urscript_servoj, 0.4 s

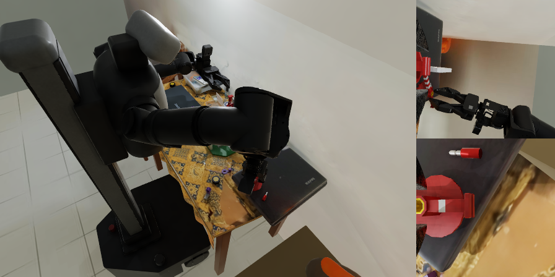R joints 35 -131 -3 -125 73 -22 8, 356 -299 97, 20 16 -97, -62 78 0, 38. L joints -16 39 -10 -94 40 14 -76, 444 120 260, 5 -100 -1, -99 -5 9, 41. Camera -62 -707 959, 30 60 -74, 89 -45 0
servoj([0.6186, -2.2933, -0.0602, -2.1819, 1.2819, -0.3873, 0.1333]) # right
rq_move(150) # right
servoj([-0.2770, 0.6839, -0.1754, -1.6345, 0.7028, 0.2364, -1.3337]) # left
rq_move(142) # left

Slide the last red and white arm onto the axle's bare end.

servoj([0.6608, -2.2987, -0.0777, -2.1665, 1.2865, -0.3695, 0.1446]) # right
rq_move(146) # right
rq_move(139) # left
